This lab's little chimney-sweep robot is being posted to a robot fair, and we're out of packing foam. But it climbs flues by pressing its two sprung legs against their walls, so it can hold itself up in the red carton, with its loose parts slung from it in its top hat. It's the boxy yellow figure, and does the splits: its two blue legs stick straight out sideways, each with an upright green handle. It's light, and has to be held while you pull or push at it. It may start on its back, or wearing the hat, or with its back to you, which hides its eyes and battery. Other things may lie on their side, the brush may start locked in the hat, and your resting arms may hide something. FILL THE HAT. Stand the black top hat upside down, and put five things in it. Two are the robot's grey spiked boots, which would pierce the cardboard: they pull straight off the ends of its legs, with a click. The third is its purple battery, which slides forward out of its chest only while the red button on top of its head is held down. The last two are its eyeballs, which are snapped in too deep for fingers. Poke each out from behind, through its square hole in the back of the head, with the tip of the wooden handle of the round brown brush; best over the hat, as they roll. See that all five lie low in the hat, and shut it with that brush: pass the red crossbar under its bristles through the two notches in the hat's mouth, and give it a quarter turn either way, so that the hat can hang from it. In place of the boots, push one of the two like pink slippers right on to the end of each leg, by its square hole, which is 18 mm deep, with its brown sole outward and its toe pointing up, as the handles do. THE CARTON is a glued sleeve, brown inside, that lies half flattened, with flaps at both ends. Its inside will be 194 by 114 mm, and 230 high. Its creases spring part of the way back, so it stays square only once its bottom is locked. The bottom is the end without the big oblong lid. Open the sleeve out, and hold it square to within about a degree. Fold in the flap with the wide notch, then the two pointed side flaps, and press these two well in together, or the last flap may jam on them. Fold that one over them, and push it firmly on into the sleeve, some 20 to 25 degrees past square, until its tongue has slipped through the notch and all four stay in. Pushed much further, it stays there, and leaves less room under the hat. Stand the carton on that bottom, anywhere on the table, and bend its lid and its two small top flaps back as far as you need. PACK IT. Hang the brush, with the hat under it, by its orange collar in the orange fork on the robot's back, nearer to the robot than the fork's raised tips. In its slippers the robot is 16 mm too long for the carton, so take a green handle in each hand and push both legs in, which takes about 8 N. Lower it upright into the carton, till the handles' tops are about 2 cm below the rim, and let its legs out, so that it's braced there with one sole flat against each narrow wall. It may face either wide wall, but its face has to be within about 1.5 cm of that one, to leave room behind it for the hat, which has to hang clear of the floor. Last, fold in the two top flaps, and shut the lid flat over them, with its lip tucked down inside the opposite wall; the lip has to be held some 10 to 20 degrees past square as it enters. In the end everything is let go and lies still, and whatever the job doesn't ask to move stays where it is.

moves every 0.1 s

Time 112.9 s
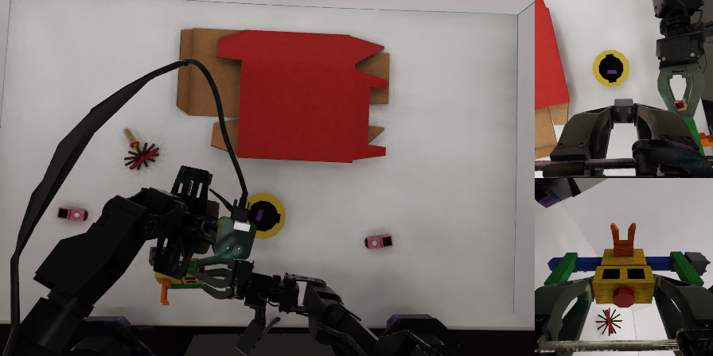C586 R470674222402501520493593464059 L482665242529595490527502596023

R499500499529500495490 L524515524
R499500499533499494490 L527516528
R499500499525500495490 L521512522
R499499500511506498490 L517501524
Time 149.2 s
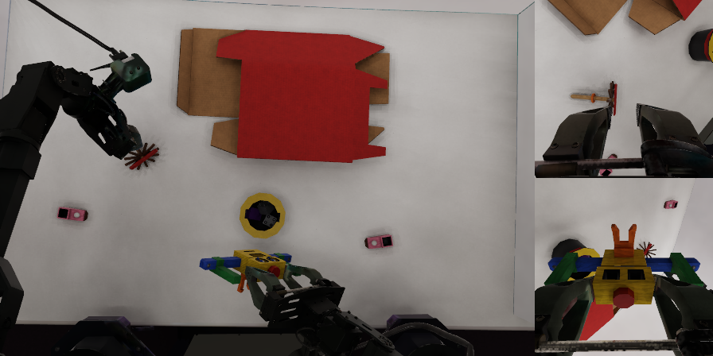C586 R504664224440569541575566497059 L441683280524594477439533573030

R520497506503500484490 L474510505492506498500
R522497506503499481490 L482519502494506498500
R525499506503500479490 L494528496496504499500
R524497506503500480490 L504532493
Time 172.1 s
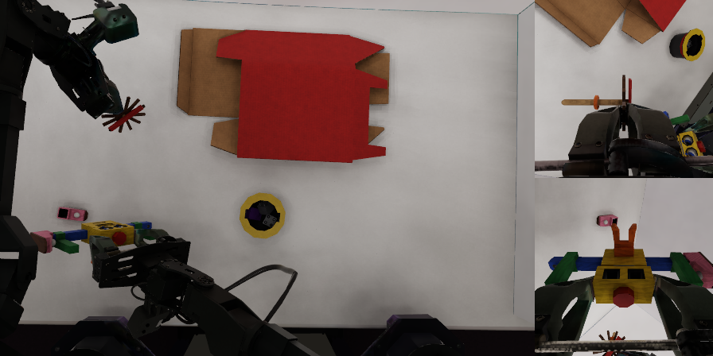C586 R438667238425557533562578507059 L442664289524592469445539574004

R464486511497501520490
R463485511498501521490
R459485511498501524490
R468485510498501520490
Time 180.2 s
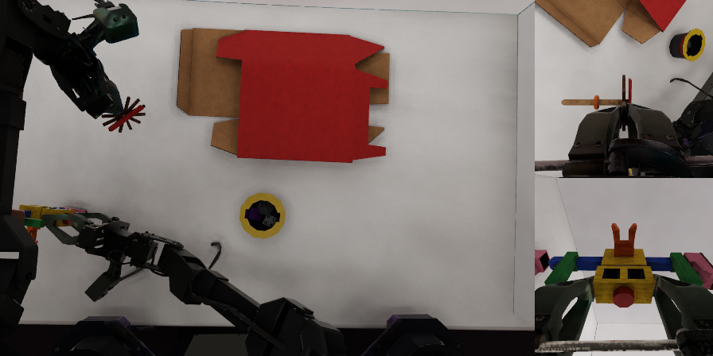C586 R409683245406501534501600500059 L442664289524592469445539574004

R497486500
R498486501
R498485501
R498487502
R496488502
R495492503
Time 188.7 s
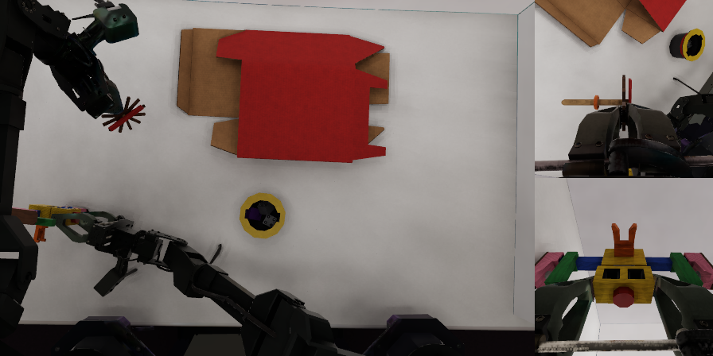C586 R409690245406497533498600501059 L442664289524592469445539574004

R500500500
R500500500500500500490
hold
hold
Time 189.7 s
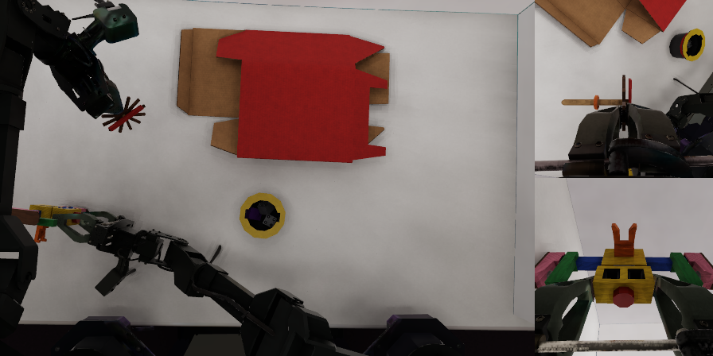C586 R409690245406496533496600502059 L442664289524592469445539574004

R499513500
R499515499
R499517500
R500517500
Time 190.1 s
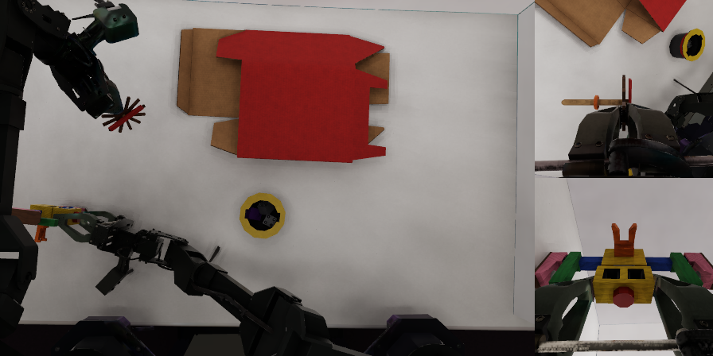C586 R409692245406494533495600502059 L442664289524592469445539574004

R500518499
R500519500
R500519499499500497490
R501521499499500497490
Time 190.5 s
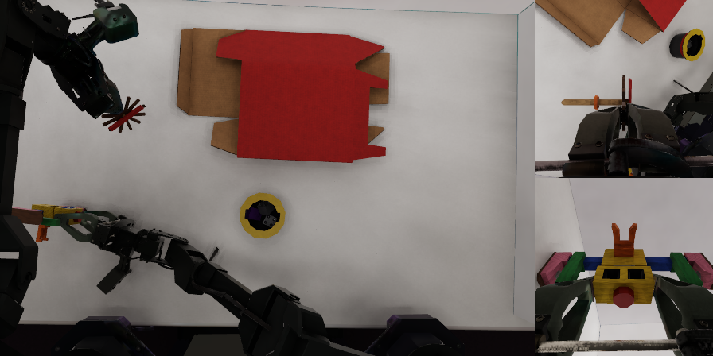C586 R408693245406494533494600502059 L442664289524592469445539574004

R501522499499500497490
R501522499499500496490
R501520499499500496490
R501518499499500496490
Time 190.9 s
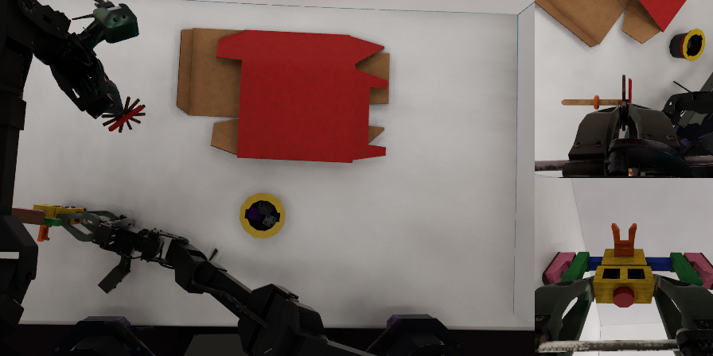C586 R408694245406493533494600503059 L442664289524592469445539574004

R501517499499500496490
R501517499499500496490
R501517499499500496490
R502517499498500496490
R502518499498500496490
R502517499499500496490
R502516499499500496490
R502518499499500496490
R501516498499500496490
R502517499499500496490
R502518499498500496490
R502517499498500496490
R501517499498500496490
R502517499499500496490
R501504499499500496490
R501492499498500496490
R503480499498500496490
R503472499498500497490
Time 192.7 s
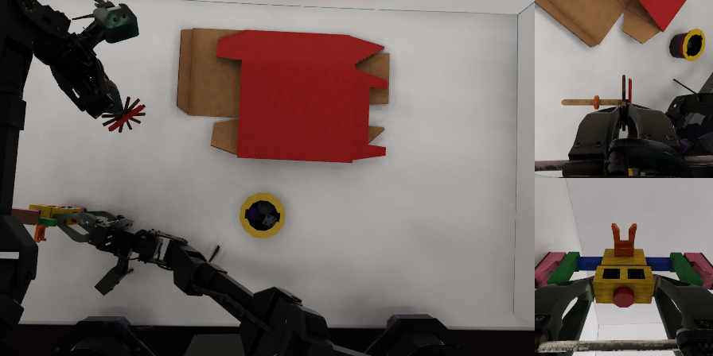C586 R409690245406496533496600502059 L442664289524592469445539574004

R509469498496500498490
R514465498495501501490
R524462498492501504490 L501499502504496504498
R532463498489501506490 L504498504508492508498
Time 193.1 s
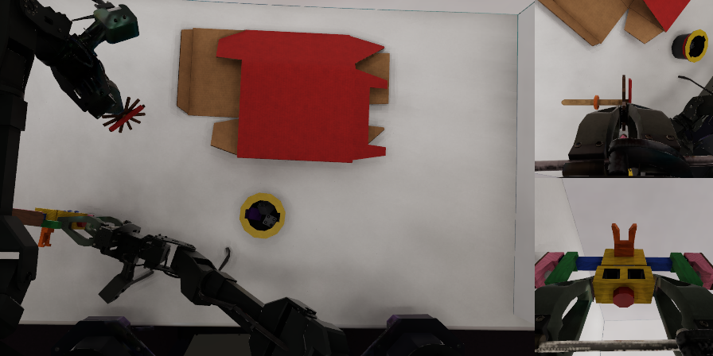C586 R415685243406501534498600493059 L442666290522593471441536572004

R528471500491502505490 L504495504509492508498
R529474499492502505490 L506491503510493508498
R533475497490502505490 L505491503511492508498
R533475497490501505490 L503492503511492508498
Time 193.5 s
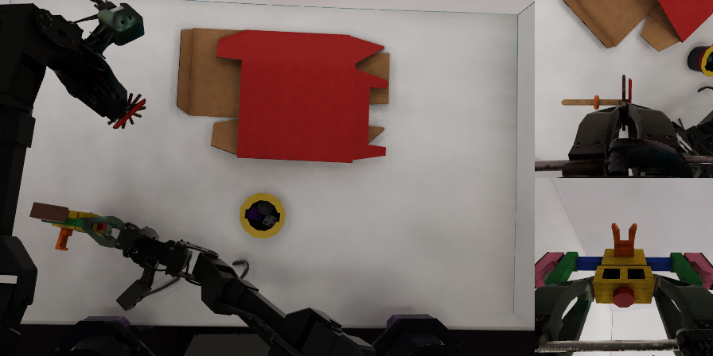C586 R426680242407502536495598482059 L443666291515597483431523568004

R535474498490501505490 L504491503512493508498
R537476497489501505490 L503492503512492508498
R535478497489502505490 L504492503512493507498
R536479496489502505490 L504492503514492507498
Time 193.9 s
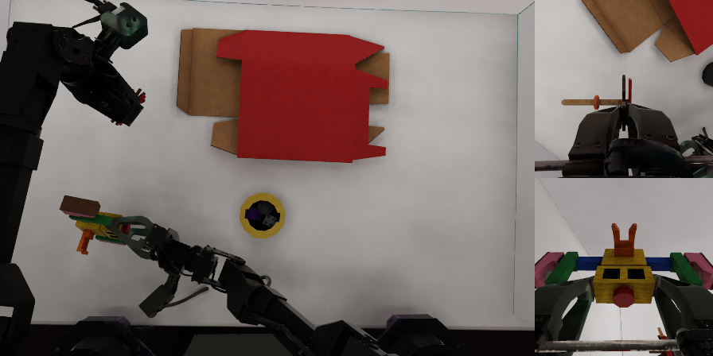C586 R439674240407503537490594469059 L444665292507600497423508563004

R538481496488501505490 L504492504516491508498
R528484497491501504490 L503492503513493506498
R527487499491501504490 L504492503515494505498
R532490498488501504490 L504493503517492505498
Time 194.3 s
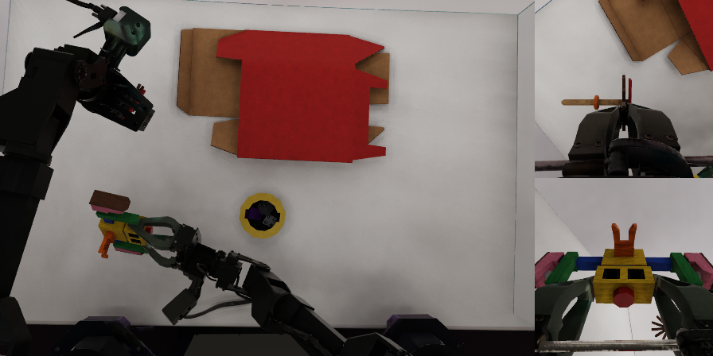C586 R449671239408504538486589457059 L445664293499599513416492554004

R536492499485502504490 L506491504521491504498
R538493501483502505490 L507492504522492503498
R538498502481502505490 L508491504523493501498
R538501503480502505490 L508492503523494499498
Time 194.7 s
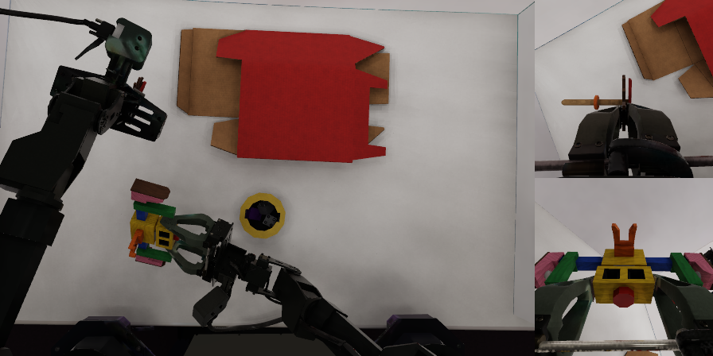C586 R462669238408507539480576439059 L447662295494593537411478540004

R537505503479502505490 L508493503523496497498
R536507504479502505490 L509492502523497495498
R534509504480502505490 L509493501522498492498
R532509504481502505490 L510493500521499490498
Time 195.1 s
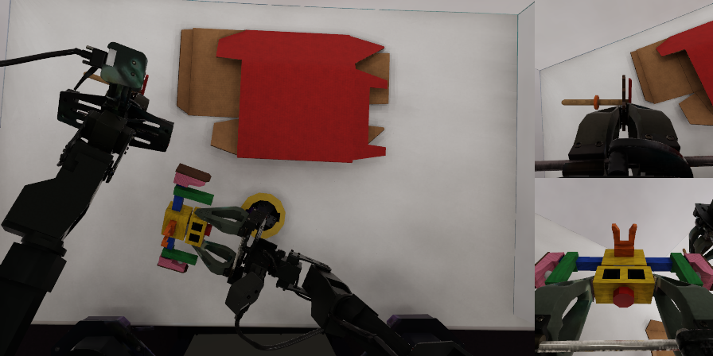C586 R475671240409511540473557422059 L450659296498580560407477528004

R530509503482502505490 L511494498520500488498
R530510503482502504490 L513494497519502487498
R530510503481502504490 L513494495516503485498
R530510503481502504490 L513496493514504483498
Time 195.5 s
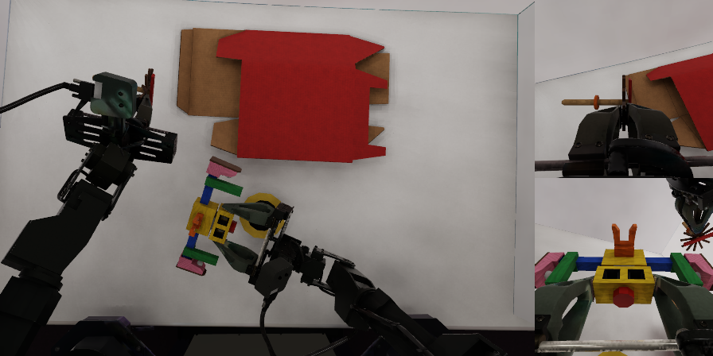C586 R485674241410515540467535412059 L454657294511565575404489524004

R529510503481501504490 L512496492512504481498
R530511503481501504490 L509498491510504481498
R529513502482502504490 L509498490507505480498
R529515501482502504490 L510498488505506479498
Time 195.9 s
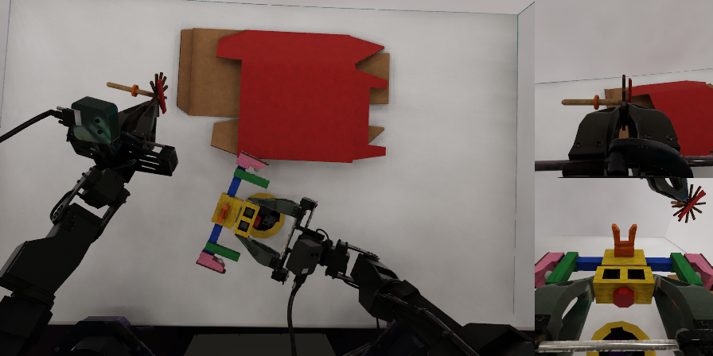C586 R495676243410518539463513408059 L458655291529551581404511526004

R522521499485501502490 L510500485503508480498
R516527499488500501490 L511500484502509480498
R509532498493500500490 L510502483499509480498
R504534497496500500490 L510501483498509480498
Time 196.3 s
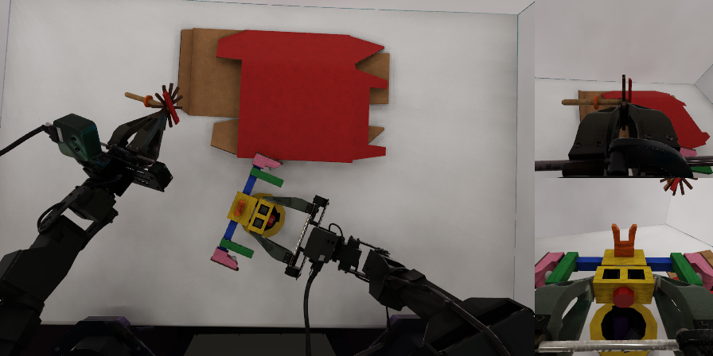C586 R500683243410520538461501408059 L462654286548539579413535535004

R502524498 L509502481496509481498
R501513500 L509503480494509481498
R500506500 L509504479492510481498
R500505500 L508507479491510481498
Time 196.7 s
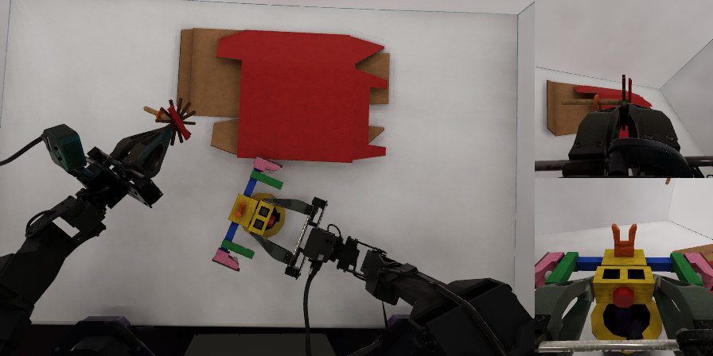C586 R500687243410520538461500408059 L466652280564530571429558540004

R500504500 L508508478489510482498
R501505501 L508508478488510483498
R500505500 L508507477488511484498
R500504500 L507508477487511484498
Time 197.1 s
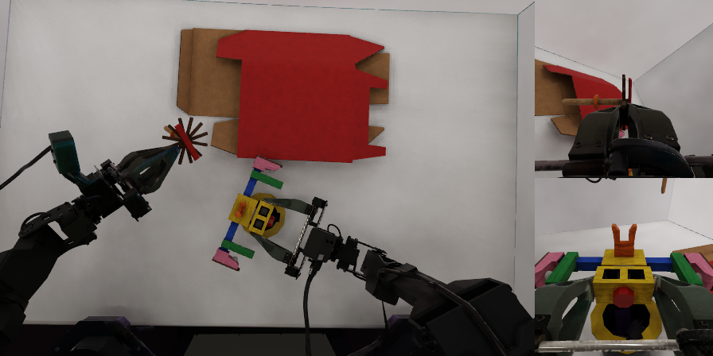C586 R500687243410520538461500408059 L469652272578522559448576539004

R500505500 L506508476486511484498
R500505500 L506508476485511484498
R501506500 L506507476485511485498
R500505499 L506508475484511486498
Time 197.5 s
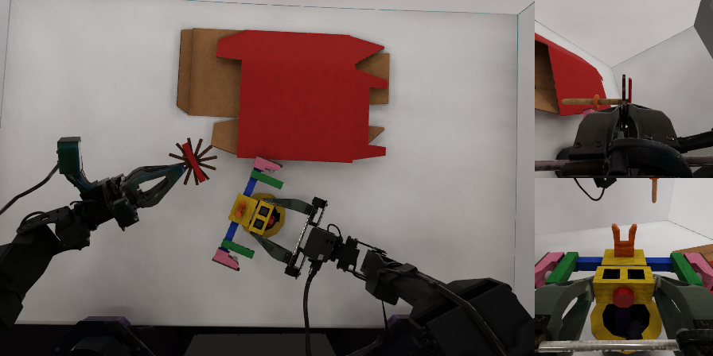C586 R500687243410520538461500408059 L472652265588515545469590531004

R500505500 L505507476484511486498
R500505500 L505507476483511486498
R500505499 L503506484489508491498
R500505499 L502506485490507493498
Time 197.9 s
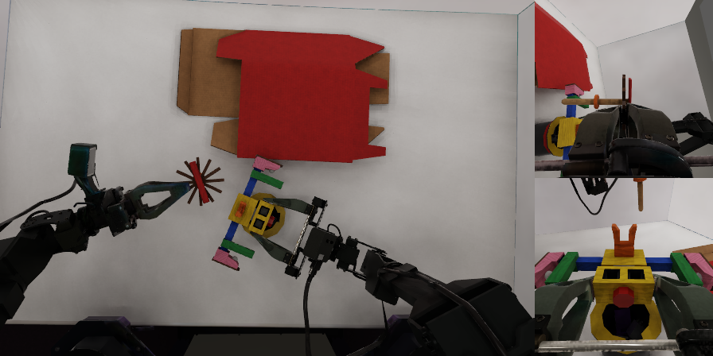C586 R500687243410520538461500408059 L474653258594509533484597519004

R501505500 L502506485489507493498
R501505500 L502506485488507492498
R501505500 L501505490492505495498
R500505499 L500505492493504495498
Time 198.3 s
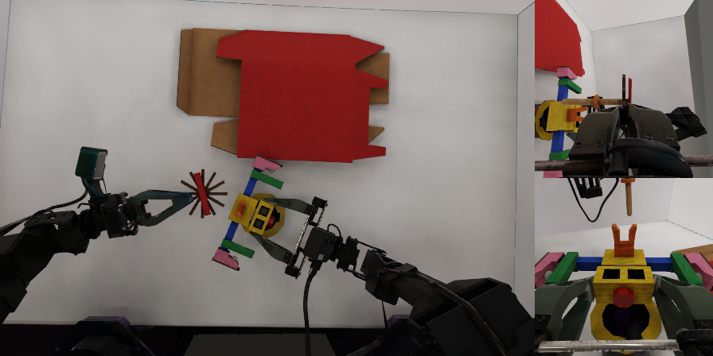C586 R500687243410520538461500408059 L475653254597505525492599510004

R500505500 L500504492493504495498
R501505500 L500504491493504495498
R501505500 L500504491493504495498
R501505500 L500504491493504495498
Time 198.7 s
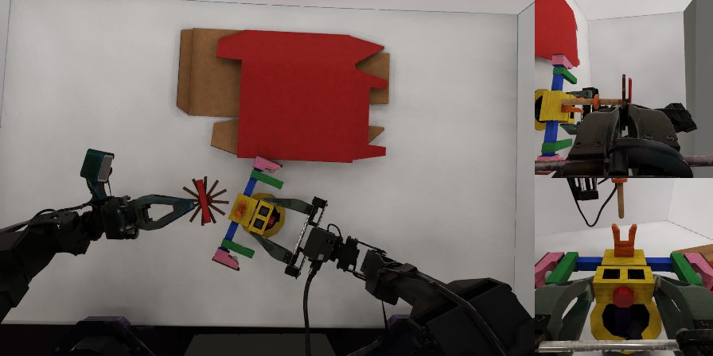C586 R500687243410520538461500408059 L475653251598502520497600504004

R500505500 L500504493493503496498
R500505500 L500504496495502497498
R501504500 L499504497497501498498
R500504499 L499504498
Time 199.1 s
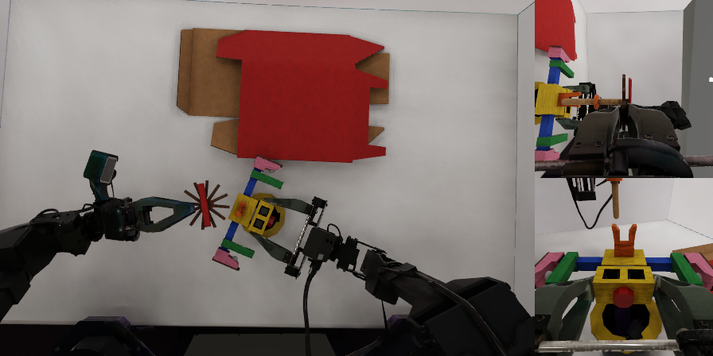C586 R500687243410520538461500408059 L476653250598500518500600500004

R501504500 L499504499
R501504500 L499504499
R500503500 L499504499
R500503499 L499503499
R500503499 L499503499
R500503500 L499504499
R500503500 L499504499
R500503500 L499503499
R500503500 L499504499
R500503500 L499503499
R500503499 L499504499
R501502499 L499504499
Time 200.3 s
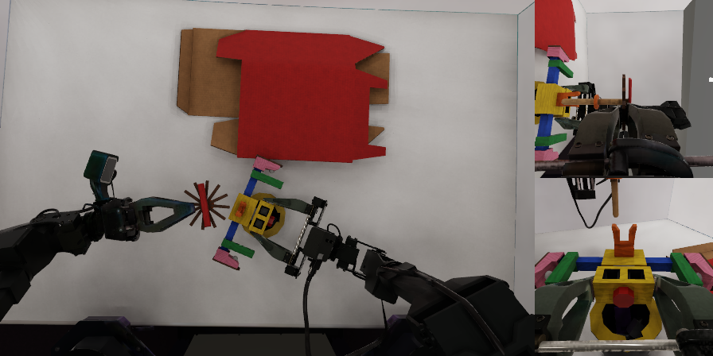C586 R500688243410520538461500408059 L476653250598500518500600500004

L499503499
L499503499
L499504498
L499504499
L499503499
L499503499
L499503499
L499503499
L499504499
L499504499
L499504499
L499503499
R500505501 L513503493
R501510501 L527503488
